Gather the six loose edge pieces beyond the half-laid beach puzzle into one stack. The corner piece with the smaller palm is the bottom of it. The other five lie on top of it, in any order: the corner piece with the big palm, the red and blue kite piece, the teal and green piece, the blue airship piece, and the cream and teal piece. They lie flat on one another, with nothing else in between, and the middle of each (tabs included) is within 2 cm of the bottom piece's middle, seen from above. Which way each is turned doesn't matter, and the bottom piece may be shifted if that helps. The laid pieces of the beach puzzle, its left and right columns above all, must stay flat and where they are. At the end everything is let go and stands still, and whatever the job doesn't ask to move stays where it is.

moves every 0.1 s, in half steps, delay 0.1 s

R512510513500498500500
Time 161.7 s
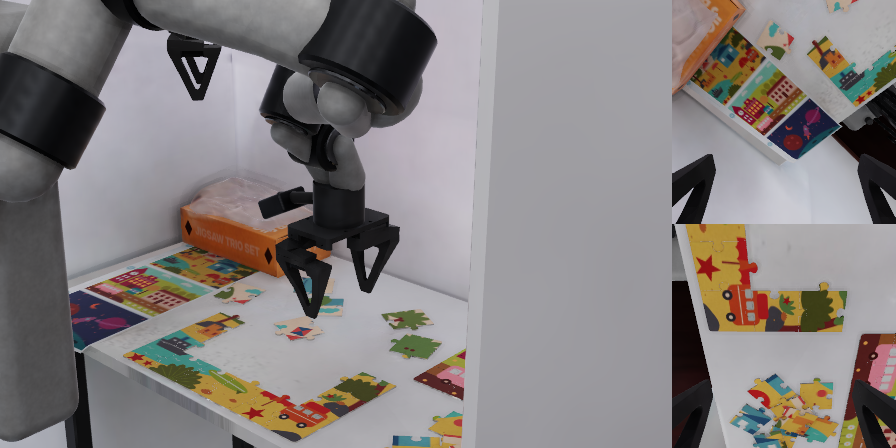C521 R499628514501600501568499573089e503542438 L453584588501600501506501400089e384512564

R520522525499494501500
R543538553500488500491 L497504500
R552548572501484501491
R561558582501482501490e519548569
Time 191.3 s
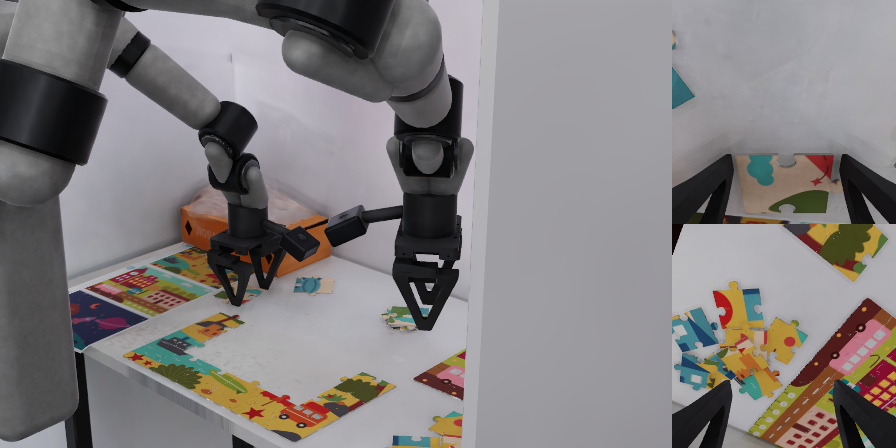C521 R522627503501600500515500599064e496530429 L467661592500600500447500415062e409550572

L503504500501500499492
L503504500501500499492
L503504500501500499492
L503504500501500499495
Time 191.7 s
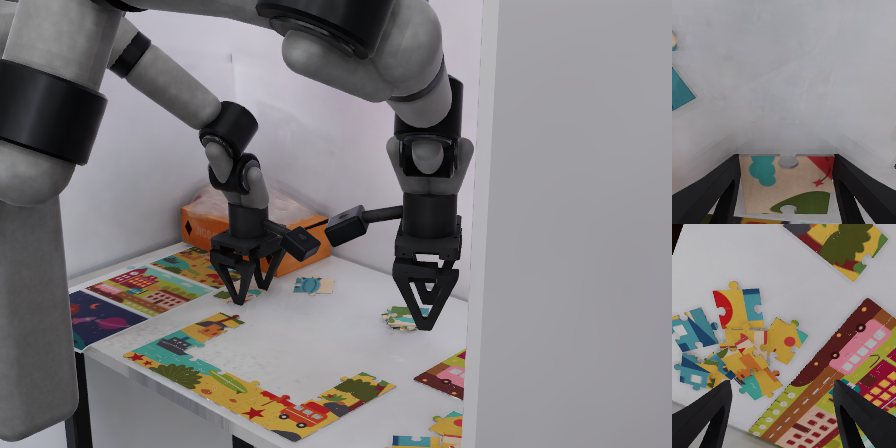C521 R522627503501600500515500599064e496530429 L467661592500600500447500415056e409550572

L503504500501500499495
L507492499503506497506
L511480498504512496500
L542462486507526493500
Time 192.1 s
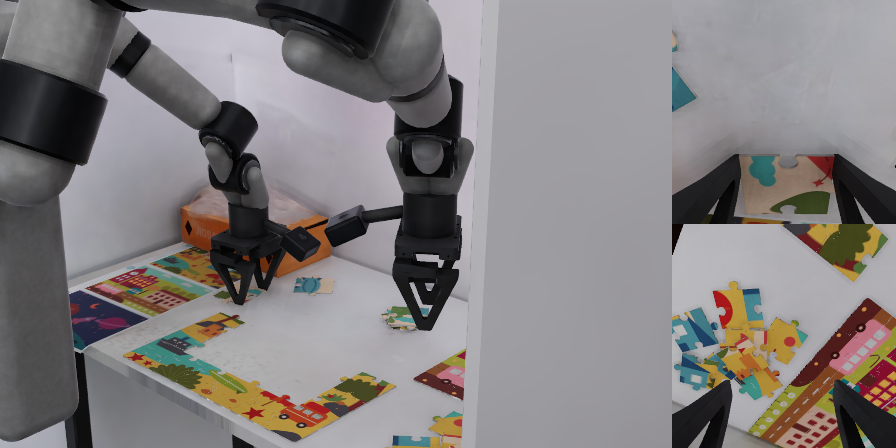C521 R522627503501600500515500599064e496530429 L467660591500600501444501417056e410549571

L571450474510536491500
L604452460512548489500
L622464441510556488500
L626478434512558489500
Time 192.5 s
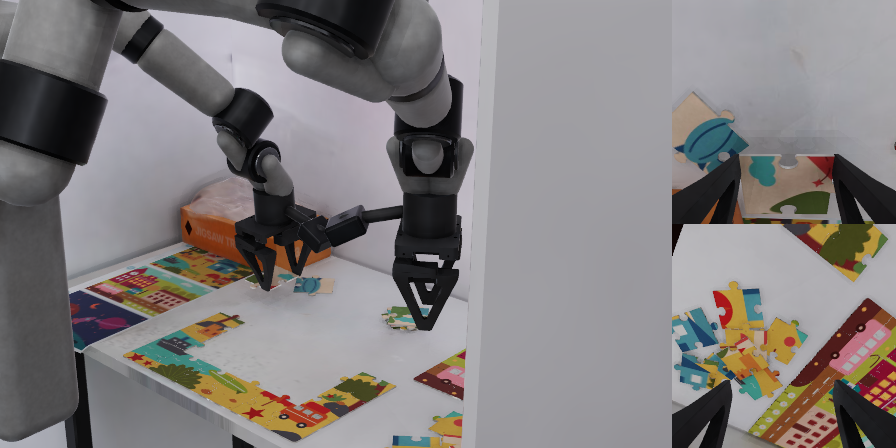C521 R522627503501600500515500599064e496530429 L486652584509599507422511439056e416546567

L619484443513556491500
L622492443513554491500
L623496439512554489500
L606506439510548491500
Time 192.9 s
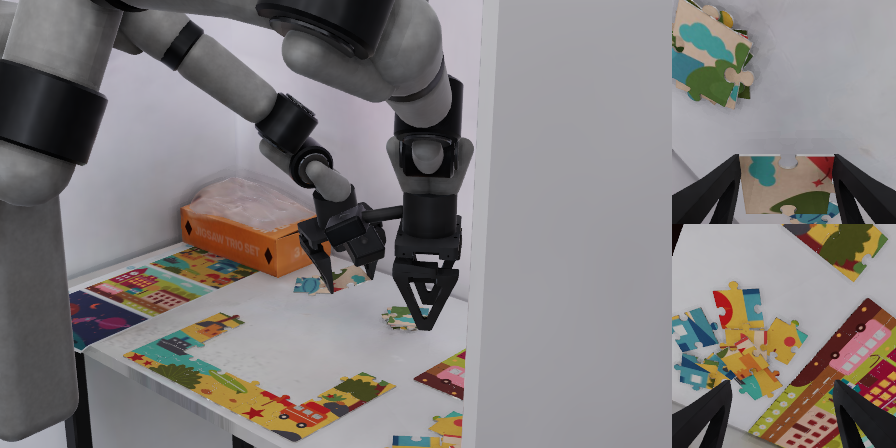C521 R522627503501600500515500599064e496530429 L509650575519597512406521475056e428548559

L595506444508542490500
L566508462503528494500
L541508474502518496500
L519506483501508499500
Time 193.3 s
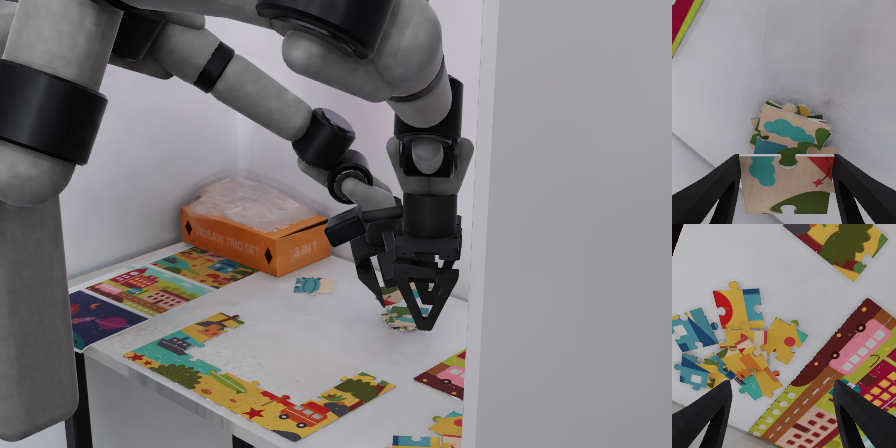C521 R522627503501600500515500599064e496530429 L522651567525596511403526497056e435554552

L506502495
L504496502
L503496500
L503496500
L503498500
L504508504
L508518509
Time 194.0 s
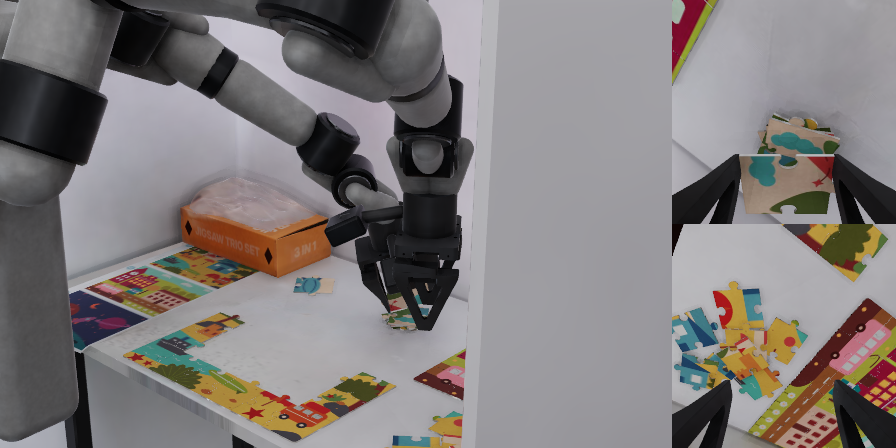C521 R522627503501600500515500599064e496530429 L524652567526596512404526499056e437556550

L503520506
L500518494
L500508494497502500514
L502502493497500500509
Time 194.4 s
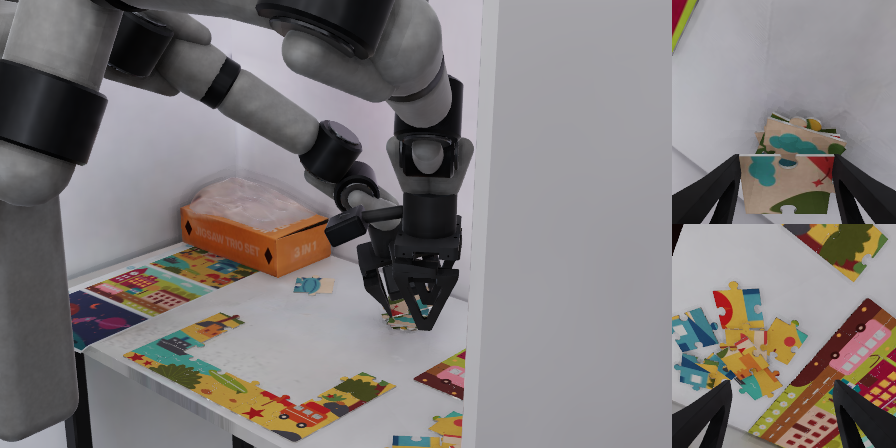C521 R522627503501600500515500599064e496530429 L524655567526596511403526499060e438558549

L500500500499500499505
hold
hold
hold
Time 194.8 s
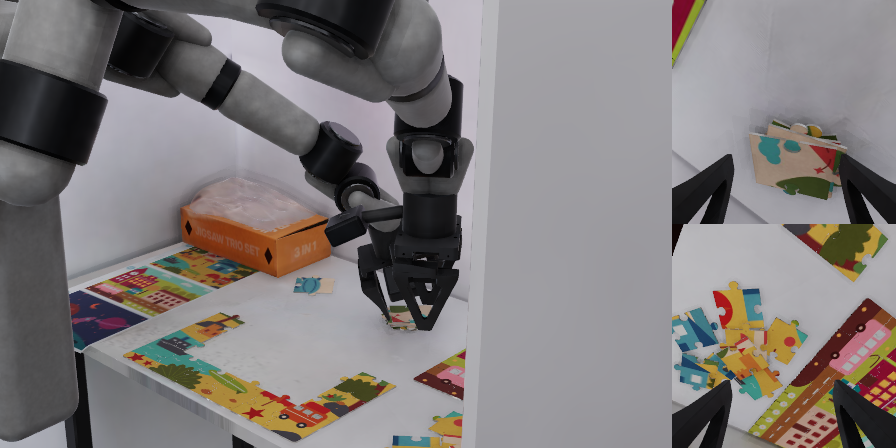C521 R522627503501600500515500599064e496530429 L524655567526596511403526499065e437557549

L497490506499500501500
L492480510500500503500
L467474530500502508500
L445472547498506513500
L417486575499506517505
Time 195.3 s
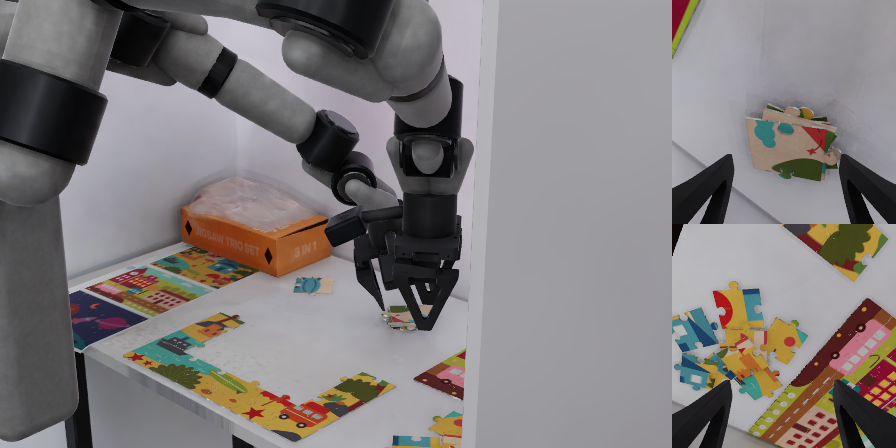C521 R522627503501600500515500599064e496530429 L520651570522597509402522502065e434554552

L405496592501504518505
L401508590499506520505
L404514579496508520500
L416518571498506518500
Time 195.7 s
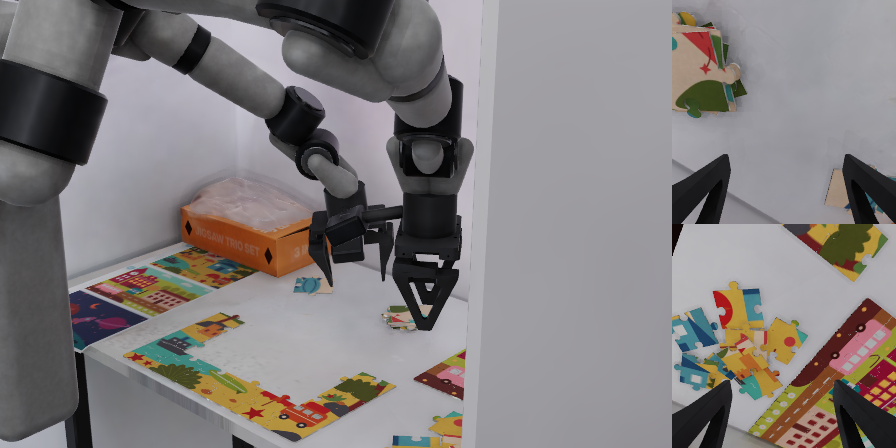C521 R522627503501600500515500599064e496530429 L502652586510599506401510506071e428551559

L427518566501504516500
L448520544499502511500
L465516524500502508500
L484510509
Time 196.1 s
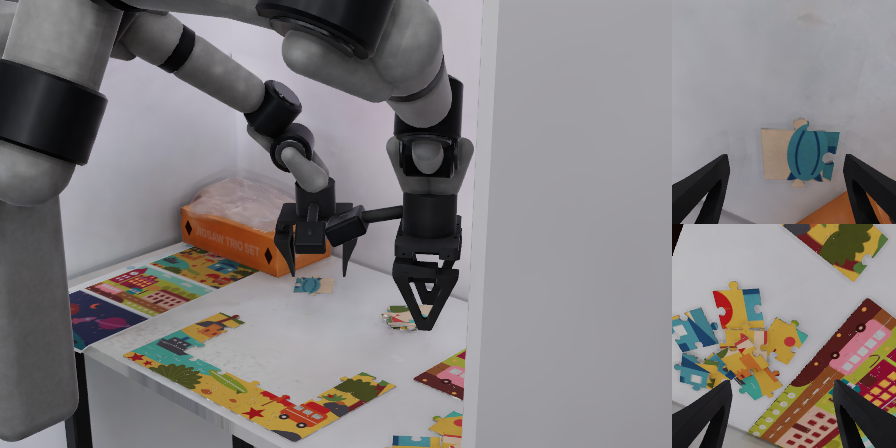C521 R522627503501600500515500599064e496530429 L490655597502600507400502507071e425552562

L494504500
hold
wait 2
L499512499
L496524498499504501500
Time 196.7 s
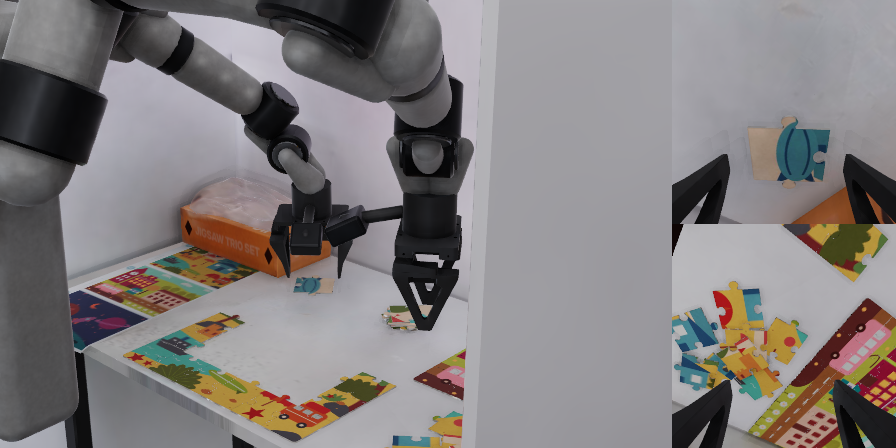C521 R522627503501600500515500599064e496530429 L490655597501600507400501508071e426554561

L497528494
L500526494
L506520495
L506518495
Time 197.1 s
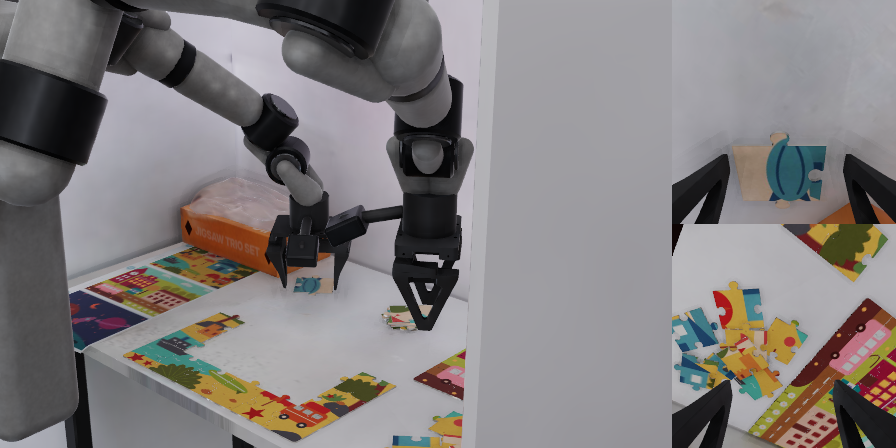C521 R522627503501600500515500599064e496530429 L489660597500600507400500509071e427557561

L505512493500500497495
L505510493500500497495
L502510496499498499492
L502510496499500499492
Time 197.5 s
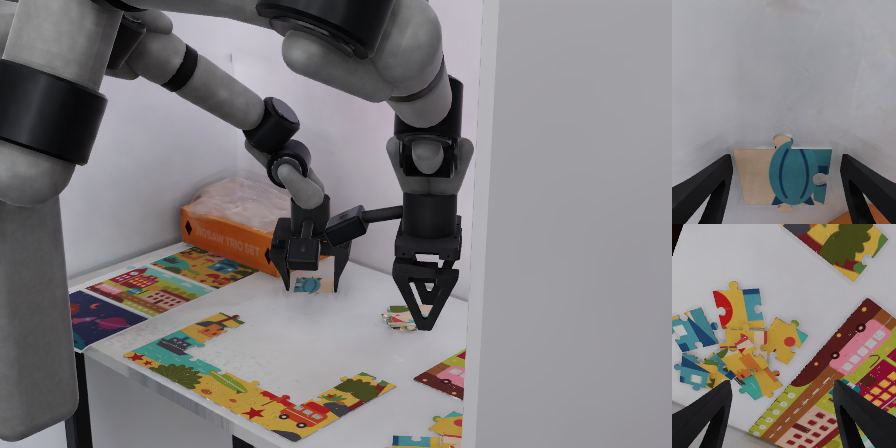C521 R522627503501600500515500599064e496530429 L489661598501600507400500509065e427558560

L500512492499500499492
L502512490499500499492
L500500500500500500500
L500500500500500500504
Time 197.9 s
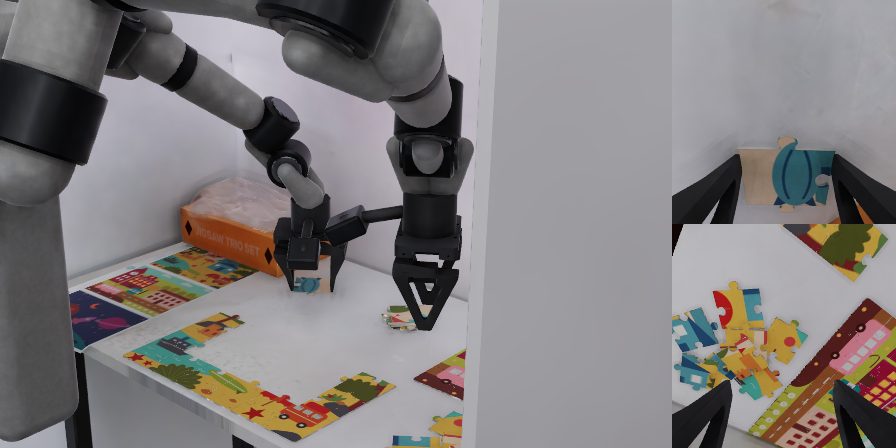C521 R522627503501600500515500599064e496530429 L489661598501600507400500510055e427558560

hold
hold
hold
hold
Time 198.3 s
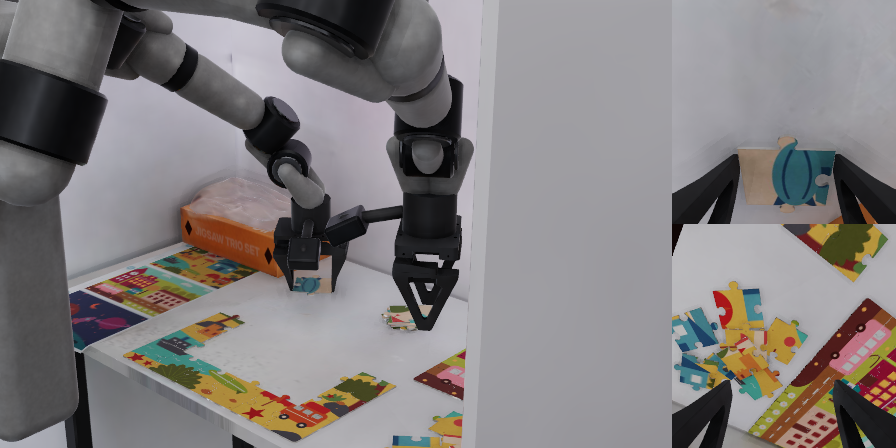C521 R522627503501600500515500599064e496530429 L489661598501600507400500509058e428558560

L500504500
L500508500
L500508500500500500495
L497508500500500500495
L499508499500500500492
L499508499500500500492
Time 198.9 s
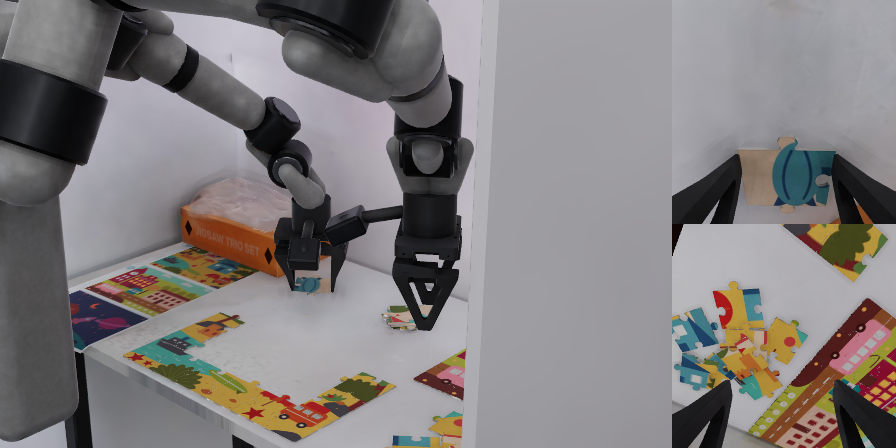C521 R522627503501600500515500599064e496530429 L489661598501600507401500510055e428558559

L497508497500500500495
L496508498500500500495
L502496496500498497506
L504484496
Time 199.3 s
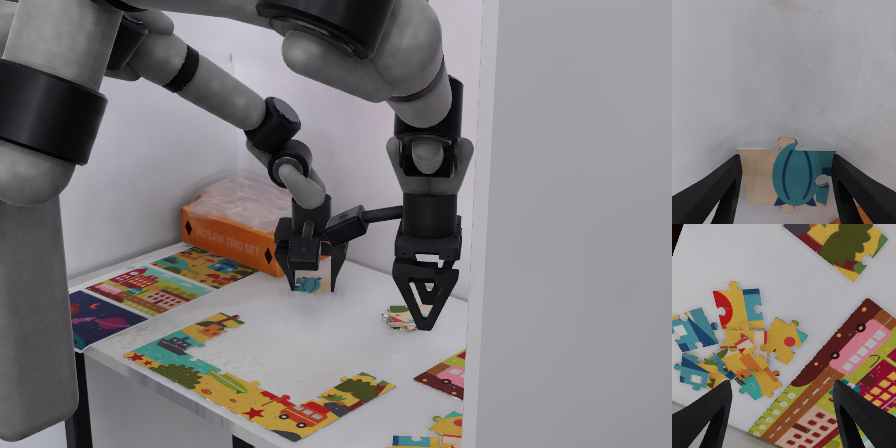C521 R522627503501600500515500599064e496530429 L489661598501600508401500510055e428557560

L527464476502494493500
L550448463503492489500
L576448441503492486500
L590460426505492485500
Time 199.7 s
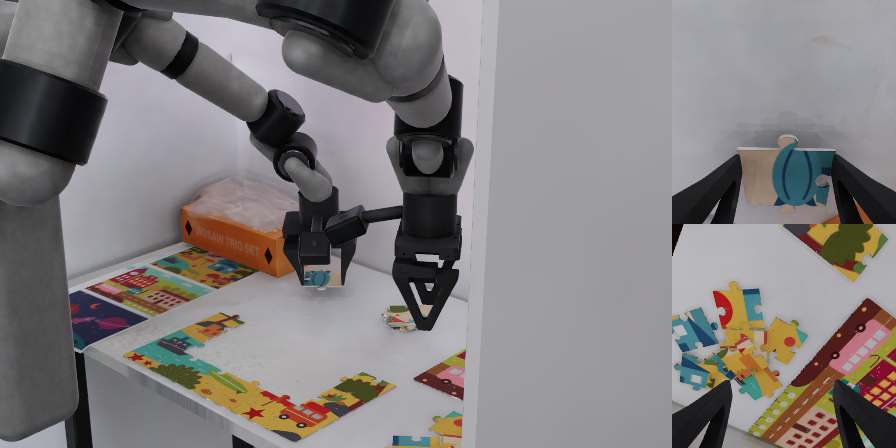C521 R522627503501600500515500599064e496530429 L497653591506599510400506505055e428552559

L598478411505494485500
L602488402502494485500
L591498412501494486500
L576506426502494487500
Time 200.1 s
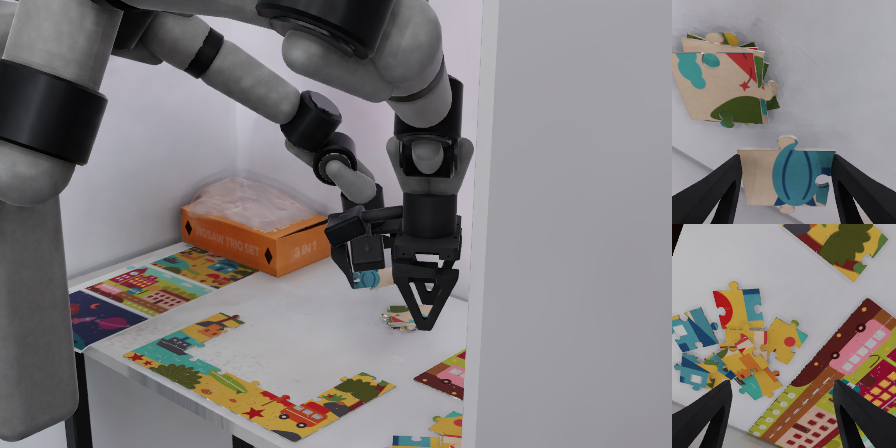C521 R522627503501600500515500599064e496530429 L516650574515598514401515501055e434552553

L550510454502496490500
L534510472502498493500
L516506488
L507502499
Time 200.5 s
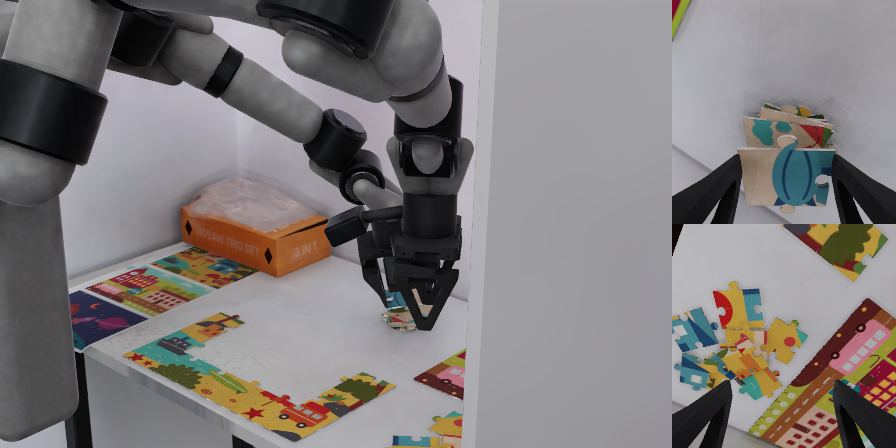C521 R522627503501600500515500599064e496530429 L523652568519597515402519499055e438555548

L504498502
L504498502
L503498500
L504498499
L503498500
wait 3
L501510501
L501518501
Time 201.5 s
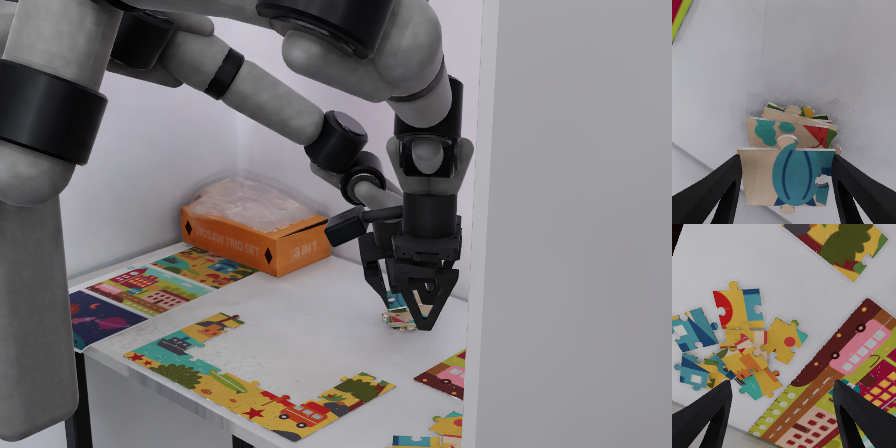C521 R522627503501600500515500599064e496530429 L523652568520597516402520498055e439556547

L500522497
L500518494
L500508494499500501514
L500502497499500501510
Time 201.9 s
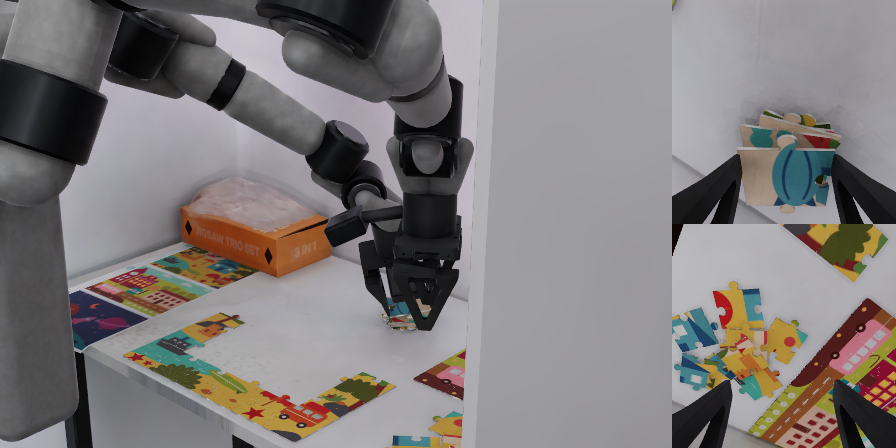C521 R522627503501600500515500599064e496530429 L523655568520597516402520498058e439558546

L499500499499500501505
hold
hold
hold
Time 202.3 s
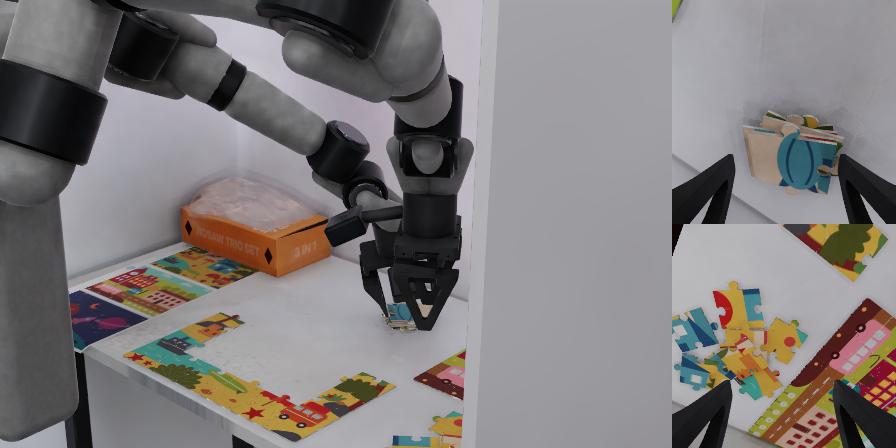C521 R522627503501600500515500599064e496530429 L524655568520597516402520498064e440558546

hold
hold
L497488500
L497474500
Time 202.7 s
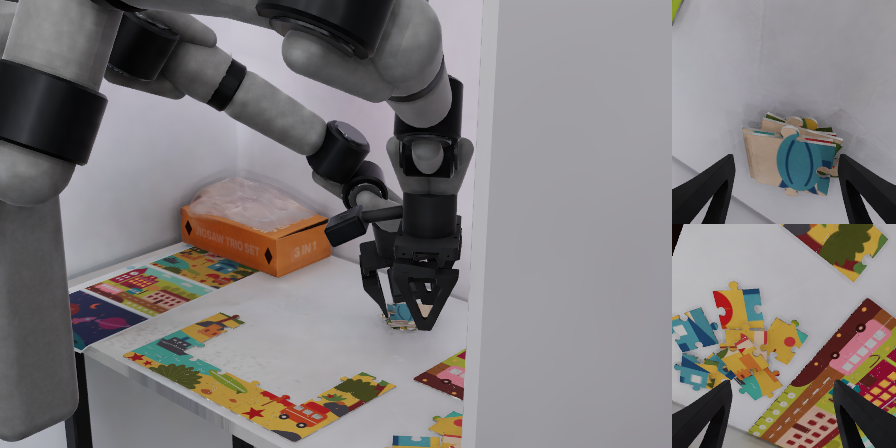C521 R522627503501600500515500599064e496530429 L523655568519597515402520498064e439557546

L480446502
L461426508
L461436517
L473454524504496499500
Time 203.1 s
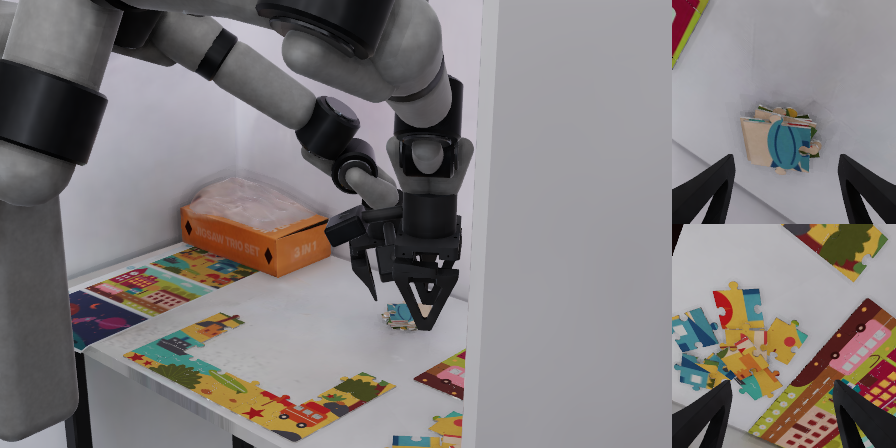C521 R522627503501600500515500599064e496530429 L518644566519597514402519499064e435548552

L484482512
L493496501
hold
hold
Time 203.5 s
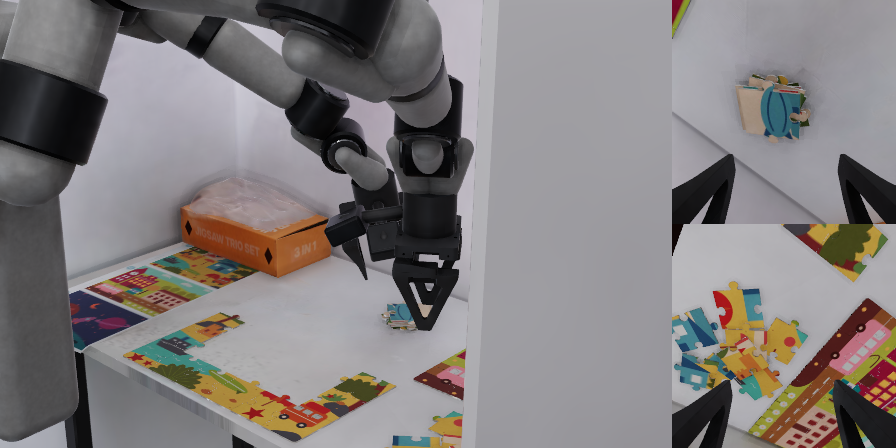C521 R522627503501600500515500599064e496530429 L516642568519597515402519498064e432544554

hold
hold
hold
hold
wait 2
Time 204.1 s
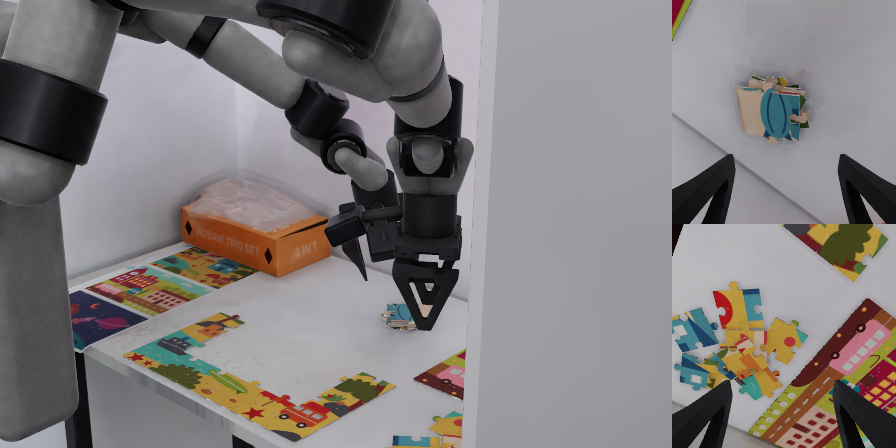C521 R522627503501600500515500599064e496530429 L516642568519597515402519498064e432544554

hold
hold
hold
hold
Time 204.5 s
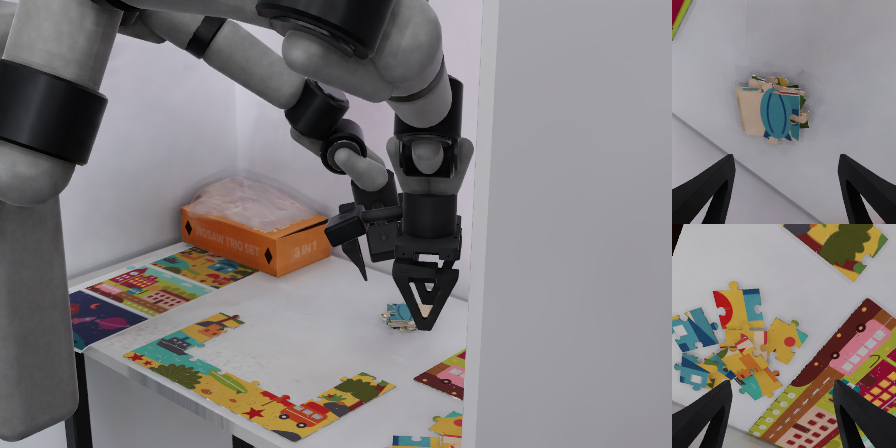C521 R522627503501600500515500599064e496530429 L516642568519597515402519498064e432544554

hold
hold
hold
hold
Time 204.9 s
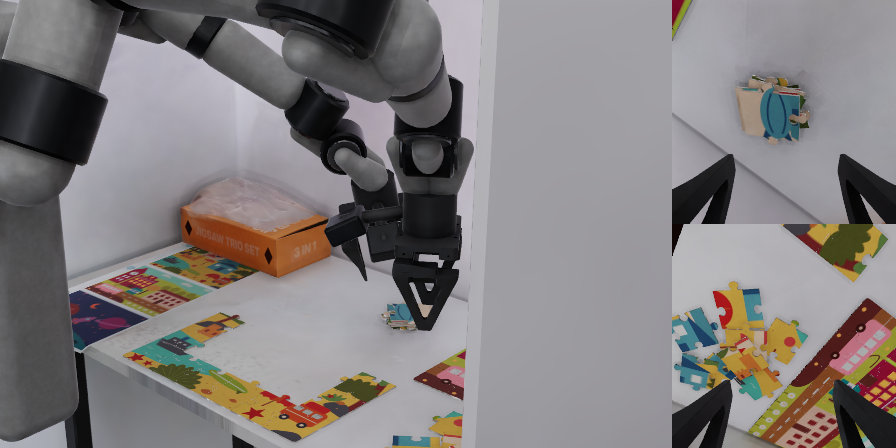C521 R522627503501600500515500599064e496530429 L516642568519597515402519498064e432544554

done
